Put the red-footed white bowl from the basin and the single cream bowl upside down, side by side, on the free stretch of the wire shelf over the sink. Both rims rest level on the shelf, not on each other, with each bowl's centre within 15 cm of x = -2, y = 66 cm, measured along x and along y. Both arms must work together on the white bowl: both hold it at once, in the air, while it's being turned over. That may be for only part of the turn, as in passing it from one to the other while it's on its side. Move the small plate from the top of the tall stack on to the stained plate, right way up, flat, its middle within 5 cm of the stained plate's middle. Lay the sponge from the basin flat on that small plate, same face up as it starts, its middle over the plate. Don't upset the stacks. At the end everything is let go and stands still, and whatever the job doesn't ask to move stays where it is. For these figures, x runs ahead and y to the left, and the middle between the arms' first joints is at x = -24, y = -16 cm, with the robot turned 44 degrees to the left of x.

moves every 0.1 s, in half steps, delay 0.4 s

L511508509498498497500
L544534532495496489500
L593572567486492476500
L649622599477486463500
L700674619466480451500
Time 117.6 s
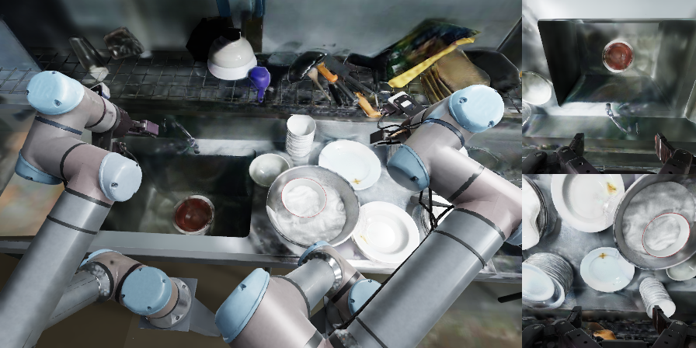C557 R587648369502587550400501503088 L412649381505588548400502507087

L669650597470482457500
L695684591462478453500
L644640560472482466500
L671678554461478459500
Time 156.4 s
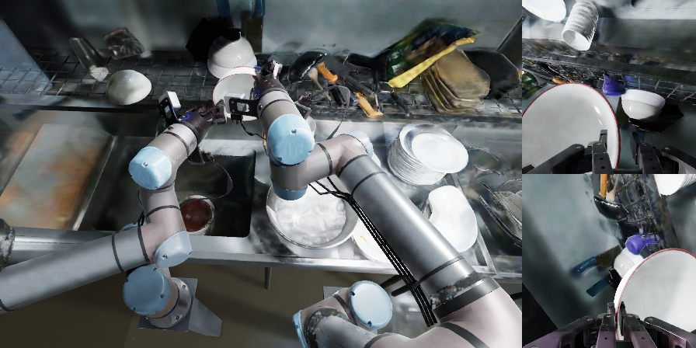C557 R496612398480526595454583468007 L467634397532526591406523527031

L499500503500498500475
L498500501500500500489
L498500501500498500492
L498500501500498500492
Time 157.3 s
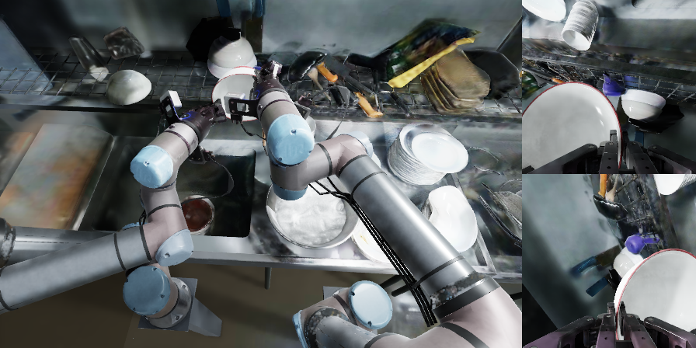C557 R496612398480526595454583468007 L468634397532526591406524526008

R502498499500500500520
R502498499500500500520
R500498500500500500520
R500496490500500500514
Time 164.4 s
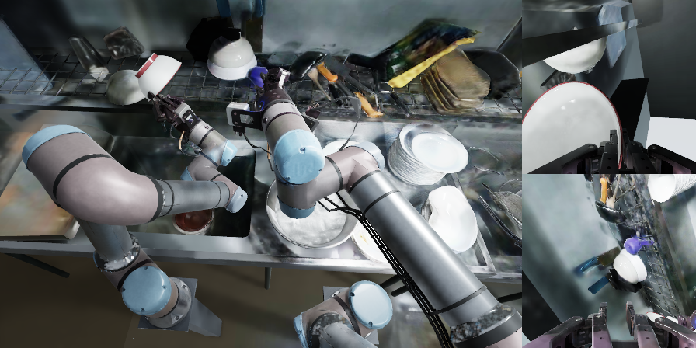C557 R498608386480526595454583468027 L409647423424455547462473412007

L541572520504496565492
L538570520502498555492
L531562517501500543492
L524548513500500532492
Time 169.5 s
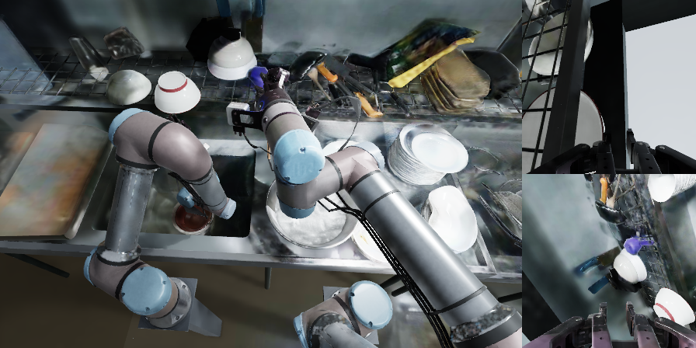C557 R498608386480526595454583468027 L418674426466412533493467406021

L503500532
L502500523
L499498503500500500506
L498498487500500500506
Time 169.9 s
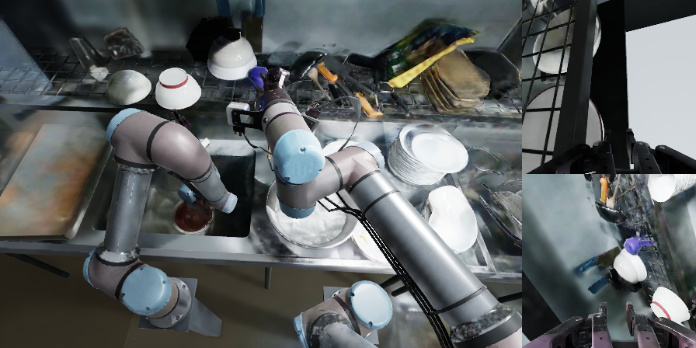C557 R498608386480526595454583468027 L418673431466412533493467406021

L498496477500500500506
L498494470502500499523
L500492468502500499521
L500490468502500499517
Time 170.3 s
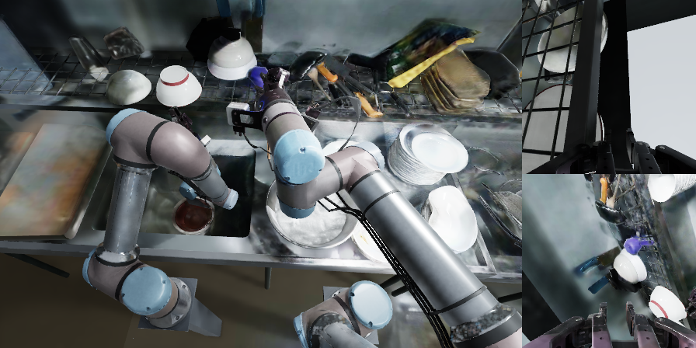C557 R498608386480526595454583468027 L418673434466412533493467406021

L498492470502500499518
L498492477500500500511
L498494480500500500518
L499494481500500500518
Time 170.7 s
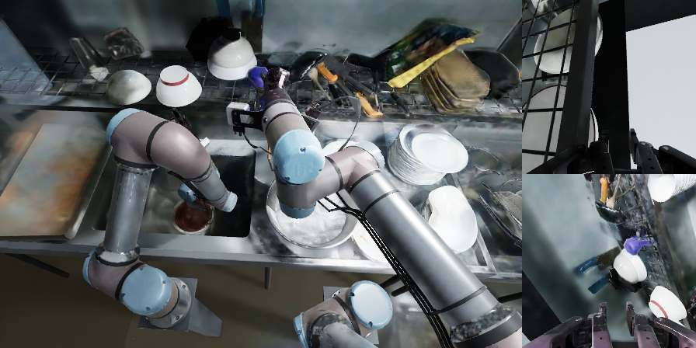C557 R498608386480526595454583468027 L418673431466412533493467406030

L499494481502500499518
L499494481502500499518
L500494483502500499512
L500494483
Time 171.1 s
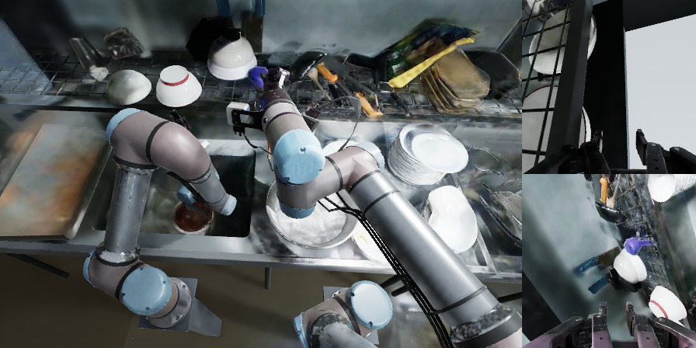C557 R498608386480526595454583468027 L418673428466412533493467406045

L501494484
L501494487
L499494488500500500524
L500494490500500500524
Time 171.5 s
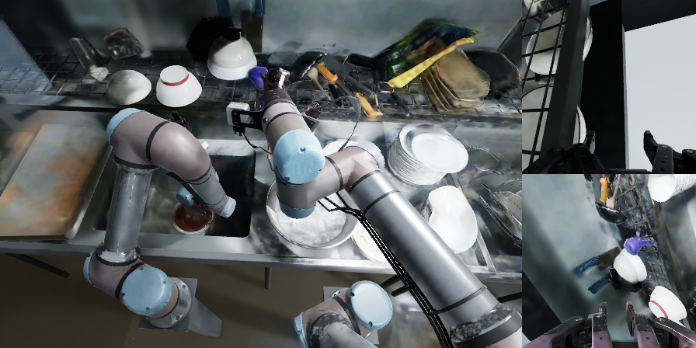C557 R498608386480526595454583468027 L418672425466412533493468406063

L499494491500500500524
L500496490500500500524
L500496490502500499517
L500496490
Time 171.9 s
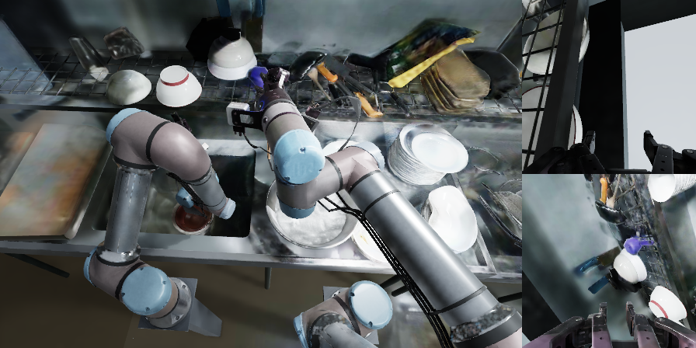C557 R498608386480526595454583468027 L418672424466412533493468406063

L500494490
L500496490
L500496490
L499496491
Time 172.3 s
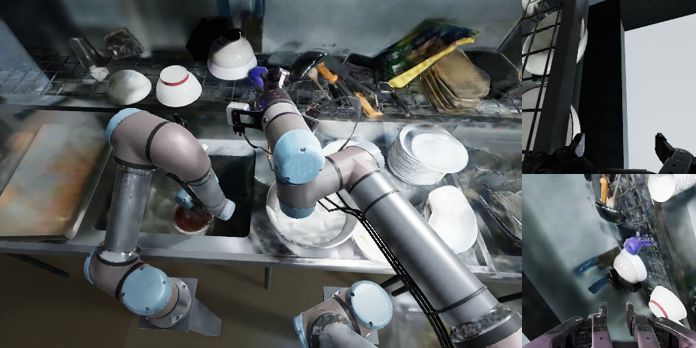C557 R498608386480526595454583468027 L417672423466412533493467406087

L499494491
L499494491
L500494493
L501496494
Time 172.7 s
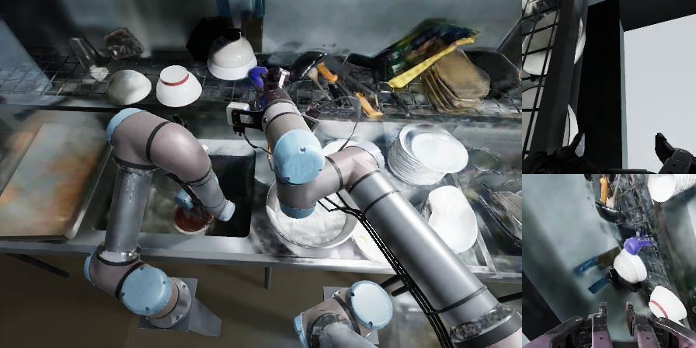C557 R498608386480526595454583468027 L417672422466412533493468406087

L501496497
L501496497
hold
hold
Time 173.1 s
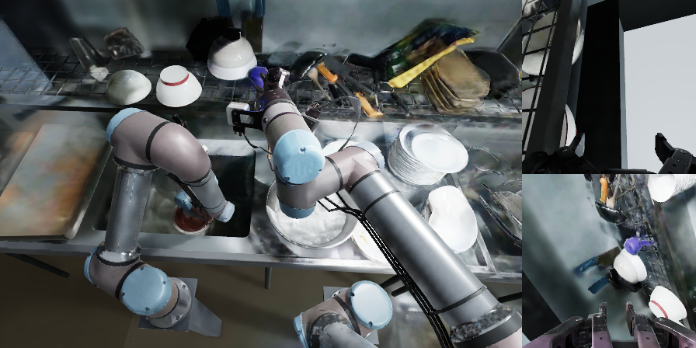C557 R498608386480526595454583468027 L417672421466412533493468406087

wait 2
R507506507498502504500
R528522522495508511500
R558548545489516522500
R600578570483526536500
R642608589478538552500
R683634599475548566500
R654610578480540555500
R681624574480548565500
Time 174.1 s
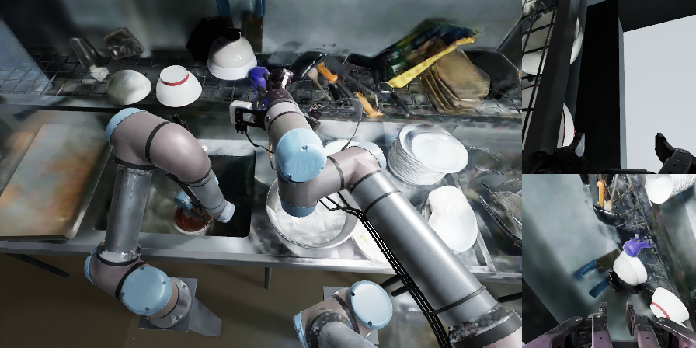C557 R501611388482527595450580468027 L417671420466412532493468405087

R704636565481554574500
R668610549485546559500
R694624541486554571500
R711632526486560578500
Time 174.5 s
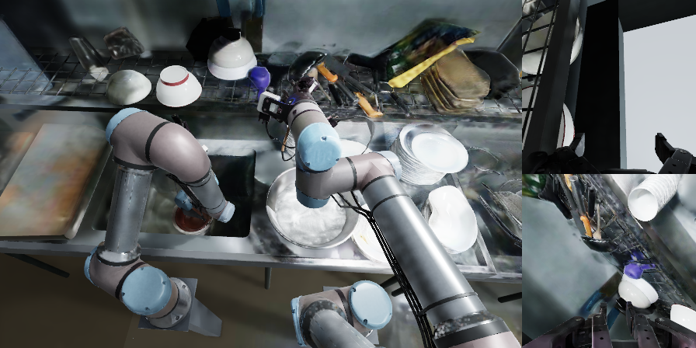C557 R519624399491533594428563471027 L417671420466412532493468405087

R672608517490548563500
R688616504491554572500
R690616490495556574500
R695618479499560579500
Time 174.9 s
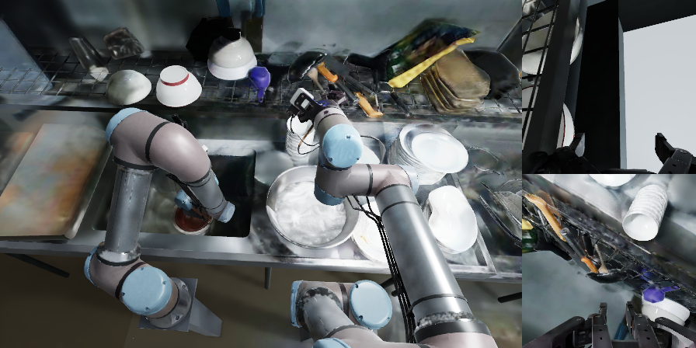C557 R541639406501538592409539485027 L417671420466412532493468405087

R685610472500560578500
R658594468502552567500
R617570472503540549500
R576546479503526532500
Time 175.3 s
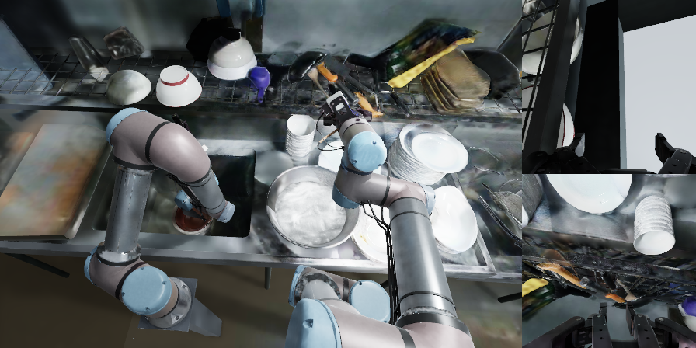C557 R564653408509544589401509506027 L417671420466412532493468405087

R542526488501516519500
R521514492500508510500
R509506496501504504500
R505504497
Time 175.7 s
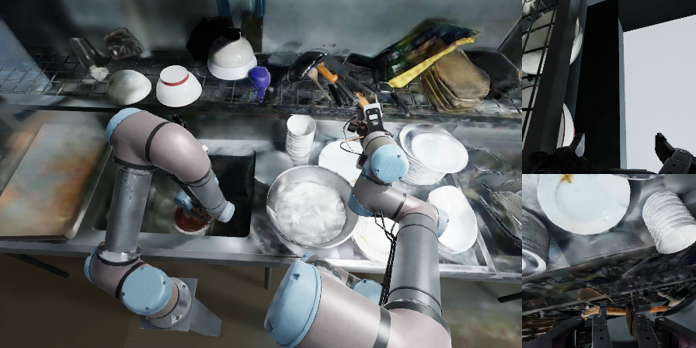C557 R584665404516547587406481527027 L417671420466412532493468405087

hold
hold
hold
R514506503499504506500
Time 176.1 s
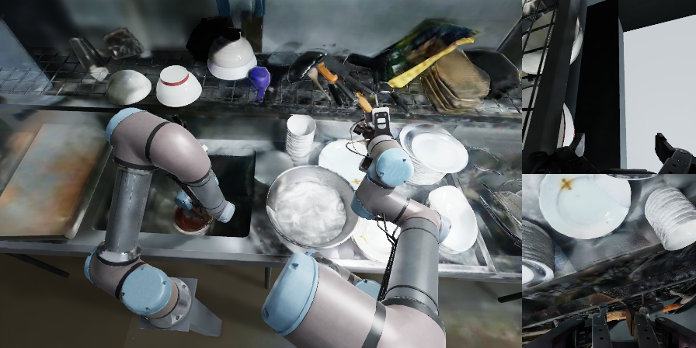C557 R587667403517548586408476532027 L417671420466412532493468405087

R547526509501512519500
R598554515503524539500
R658584514505538563500
R715614504509552584500
R681596498507546570500
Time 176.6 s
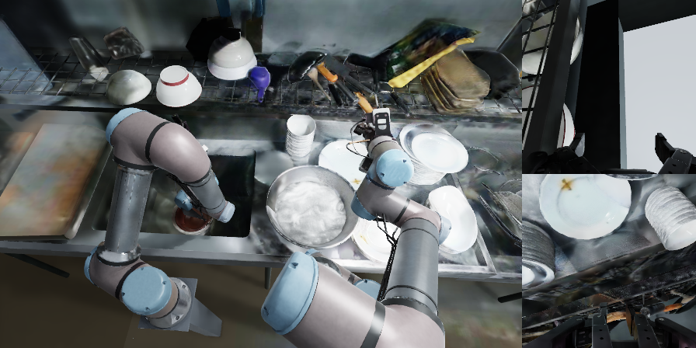C557 R588668403518548586409475532027 L417671420466412532493468405087

R712610479514554583500
R733620453519562594500
R689596456516550576500
R708604431522556584500
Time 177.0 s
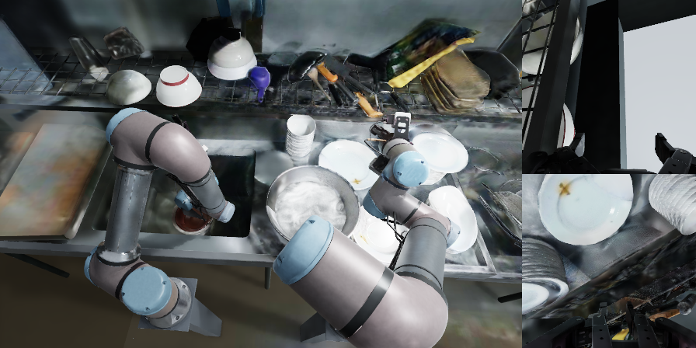C557 R604676405518550585422455543027 L417671420466412532493468405087

R709604411529560587500
R709602394533562589500
R688592389533558582500
R646572406527546564500
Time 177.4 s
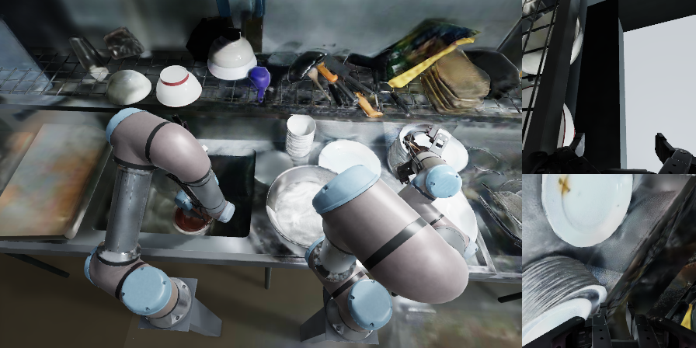C557 R630689401520552583454430554027 L417671420466412532493468405087

R597548433518530543500
R556528458511518526500
R528516478506510513500
R513508491503504508500
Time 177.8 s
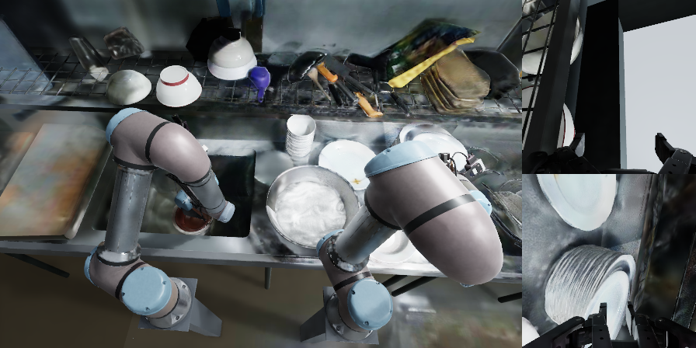C557 R654701390523549584495414551027 L417671420466412532493468405087

R507504495
hold
hold
hold
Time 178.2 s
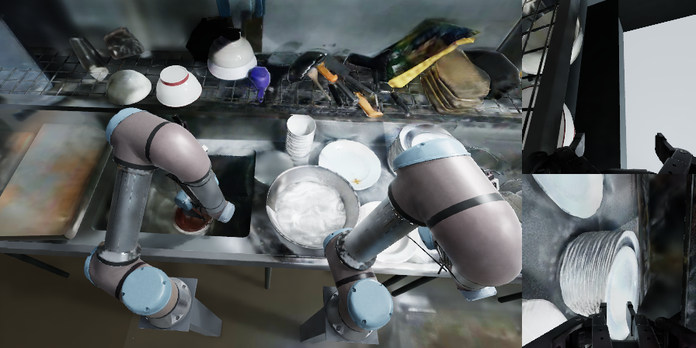C557 R663706384524547585512412546027 L417671420466412532493468405087

hold
hold
R500502510
R499504520
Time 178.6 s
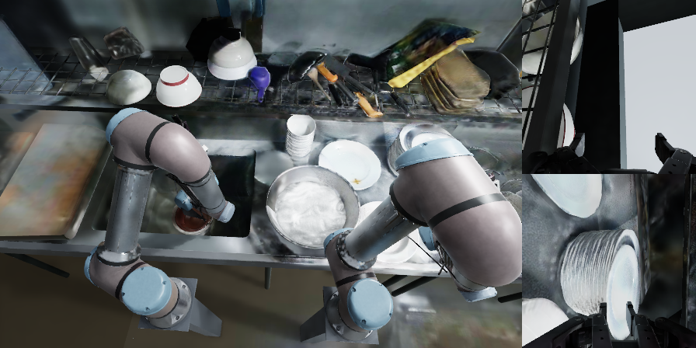C557 R663706383524547585513412545027 L417671420466412532493468405087

R498504528
R497506534
R498514533
R500522532
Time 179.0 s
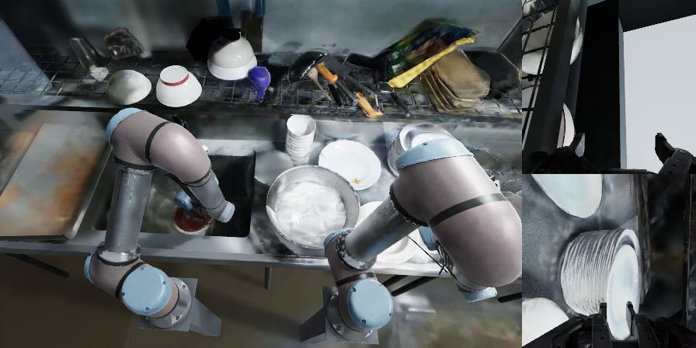C557 R664706384524547585514412545027 L417671420466412532493468405087

R502530528
R504532527
R505528525
R507524527
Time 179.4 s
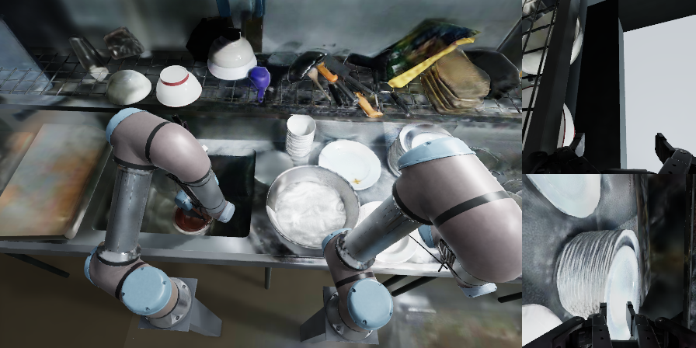C557 R663707387524547585514412545027 L417671420466412532493468405087

R508516533
R510510539
R510506542
R511502544
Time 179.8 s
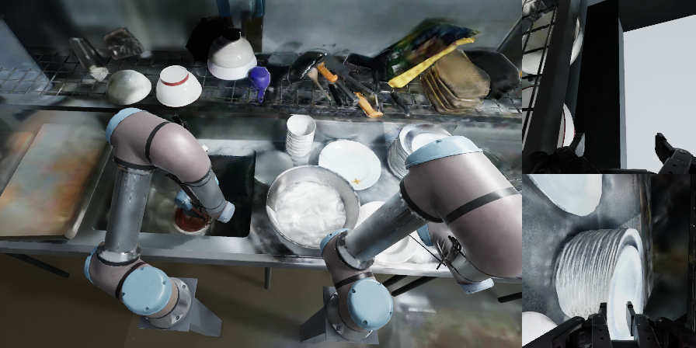C557 R664711390524547585514412545027 L417671420466412532493468405087

R510504539
R508506533
R508506536
R509504538
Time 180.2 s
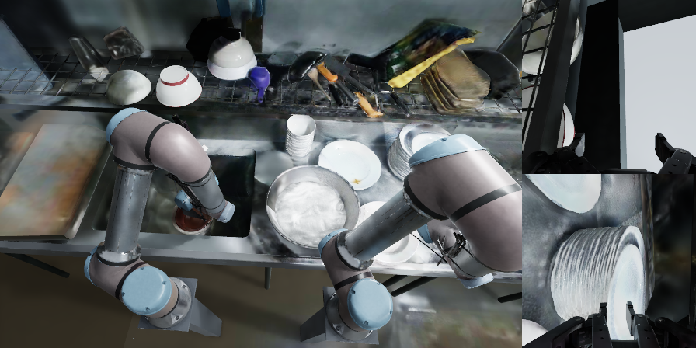C557 R665712394524547585514412545027 L417671420466412532493468405087

R506504530
R503504522
R500500500
R500500500
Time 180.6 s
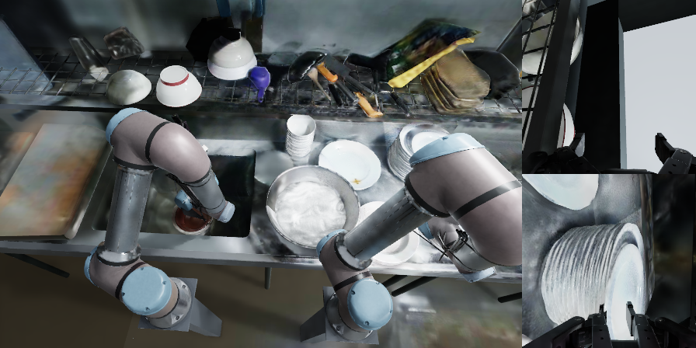C557 R667713399524547585514412545027 L417671420466412532493468405087

hold
hold
hold
hold
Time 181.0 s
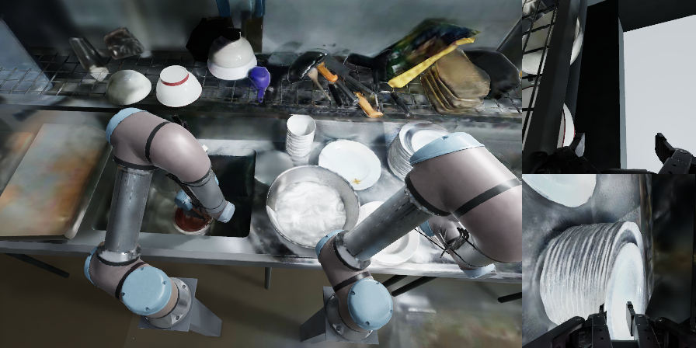C557 R667713401524547585513412545027 L417671420466412532493468405087

R497500499500500500473
R497500499500500500473
R500500500500500500473
hold
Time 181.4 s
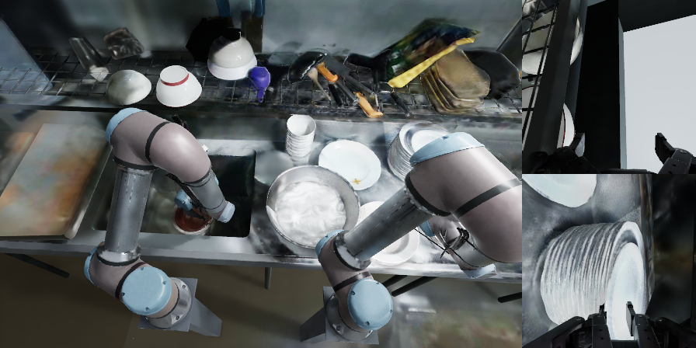C557 R667713401524547585513412545027 L417671420466412532493468405087

R500498500500500500483
R500500500500500500488
R500500500500500500488
R500502500500500500488
